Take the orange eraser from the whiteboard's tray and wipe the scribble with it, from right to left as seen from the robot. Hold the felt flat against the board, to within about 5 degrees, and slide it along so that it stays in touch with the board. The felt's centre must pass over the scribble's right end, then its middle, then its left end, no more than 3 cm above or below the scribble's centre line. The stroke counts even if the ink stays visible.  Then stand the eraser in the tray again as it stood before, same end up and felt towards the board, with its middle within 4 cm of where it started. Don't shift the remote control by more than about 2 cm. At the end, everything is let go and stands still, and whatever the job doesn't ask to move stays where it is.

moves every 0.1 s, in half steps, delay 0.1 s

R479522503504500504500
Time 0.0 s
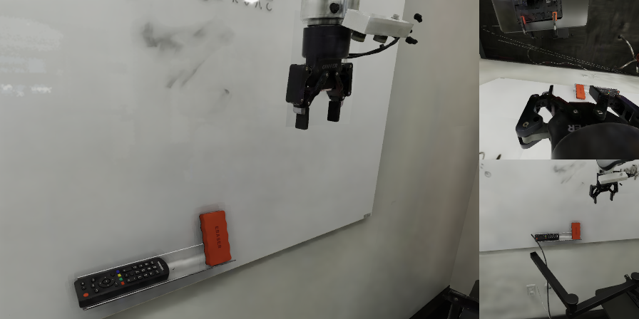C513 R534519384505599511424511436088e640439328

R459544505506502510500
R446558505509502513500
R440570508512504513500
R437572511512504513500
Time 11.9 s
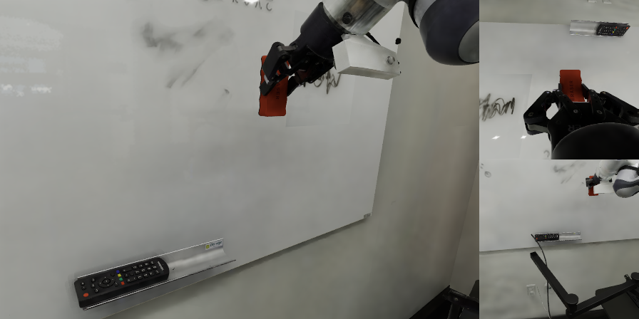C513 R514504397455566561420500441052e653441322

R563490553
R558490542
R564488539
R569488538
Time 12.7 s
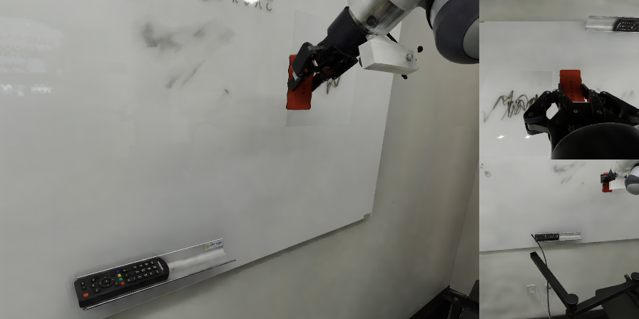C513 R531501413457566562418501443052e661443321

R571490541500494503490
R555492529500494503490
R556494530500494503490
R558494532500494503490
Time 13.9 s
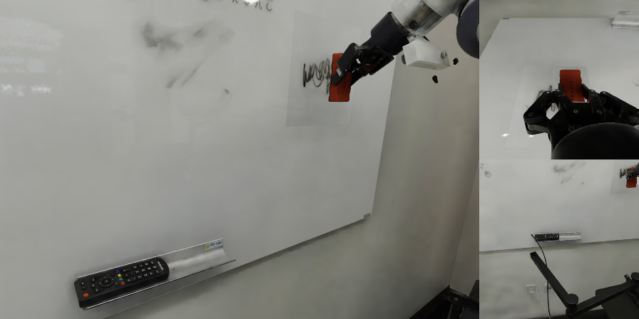C513 R560496436458566562418501443052e674448320

R554496540500492503490
R541496531500492503490
R541494534501492504490
R542490541501492504490
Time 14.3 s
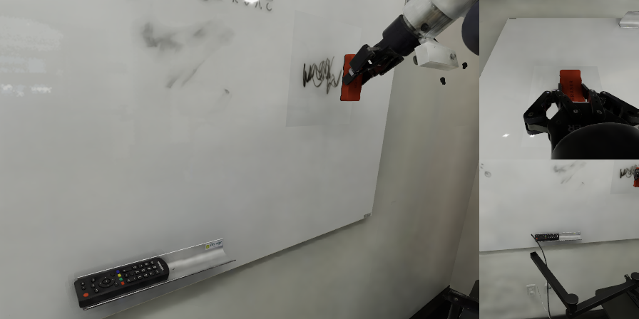C513 R568496442458566562418501443052e678450321

R548488551501494504490
R536490540500494503490
R534488544500494503490
R534490550500492503490
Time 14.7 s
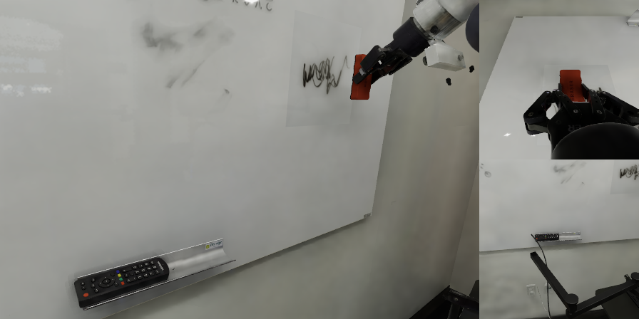C513 R577494449457565563418501443052e681451322

R542490562500492503490
R530492551500494503490
R525492558
R520494568
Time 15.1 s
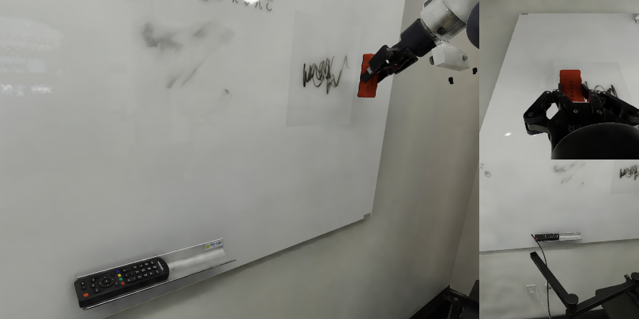C513 R585493458456564563418500442052e683452326

R515496565
R503500572
R490500570
R484502563
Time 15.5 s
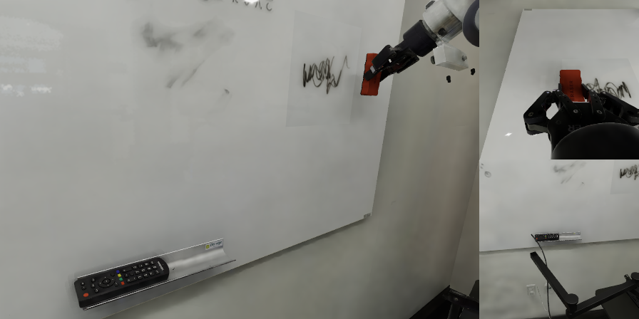C513 R589492466455564562419498442052e683451331

R477502558
R473502554
R473502545
R475502541
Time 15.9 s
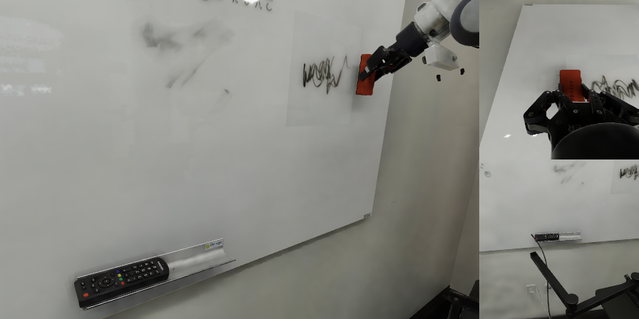C513 R587492472455565561419498442052e681450336

R477502537
R477502534
R480502529
R481502527
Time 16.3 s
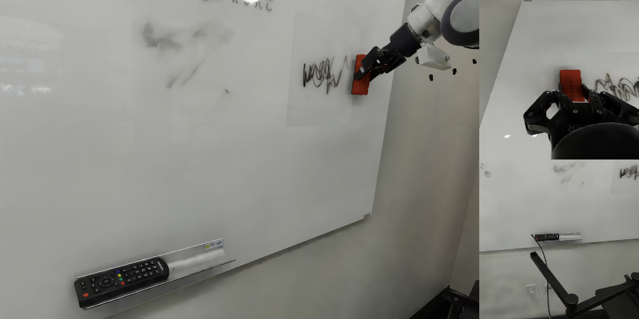C513 R585492475455565561419498442052e678448339

R480502529
R479502527
R480504523
R483504520
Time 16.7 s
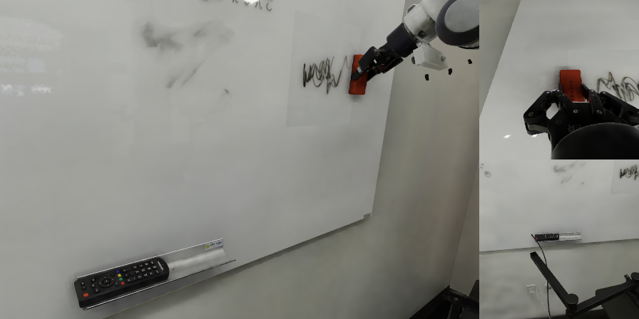C513 R584491477455565561419498442052e677448341

R486504518
R485504516
R485504516
R485504516
R486504515
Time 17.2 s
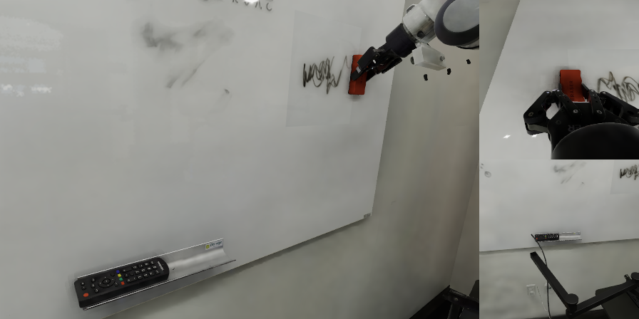C513 R584491477455565561419498442052e677448341

R486504515
R473504506
R460504498
R440504481
R418504466
R399504453
R388502447
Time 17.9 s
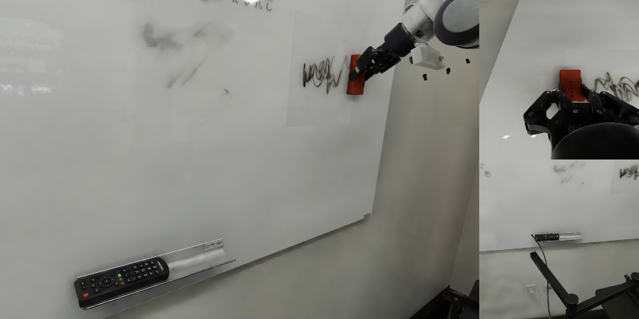C513 R580492474455565561419499441052e675447340

R390502448
R392500451
R394500453506500500490
R395500454506500500490
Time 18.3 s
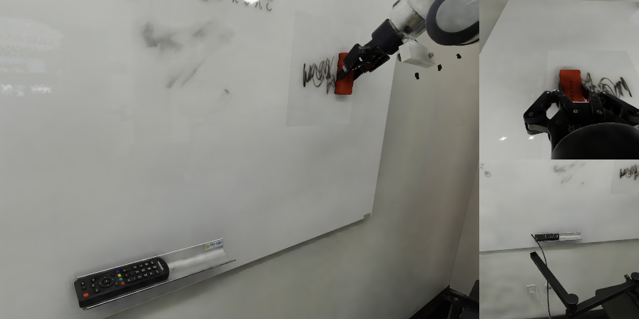C513 R570492466455566560420499441052e671445338

R395500454507500502490
R396500456507500502490
R398500457505500503490
R399500459
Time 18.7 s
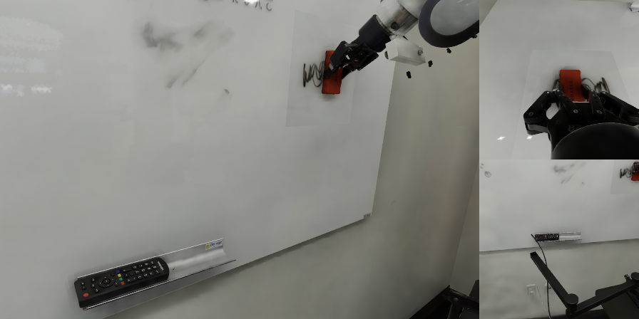C513 R557492457455566560420500440052e666443336

R400500460
R400498460
R406498463
R417498472
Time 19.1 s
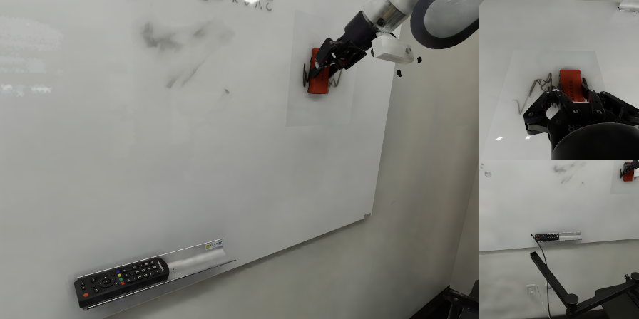C513 R545492449454566559420499440052e662442335

R432496483506502500490
R449494497506502500490
R456494502506502500490
R457492503506502500490
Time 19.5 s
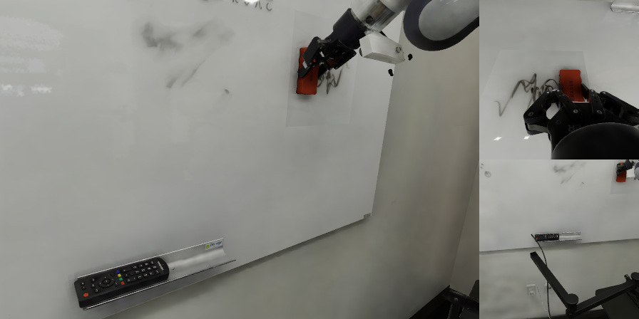C513 R539493445454566560420499440052e659441334

R456492502
R456492502
R457492503
R459492505
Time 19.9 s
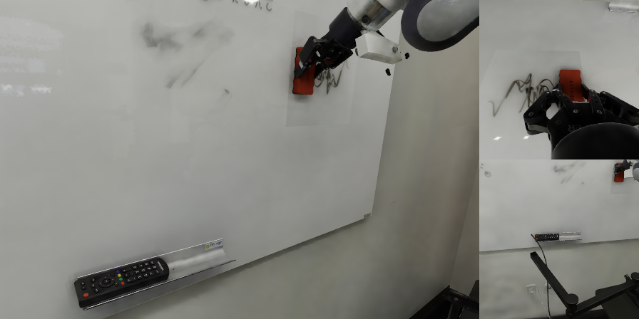C513 R537493442454566560420499439052e657441334

R459492505
R463492506
R465492509
R471492512
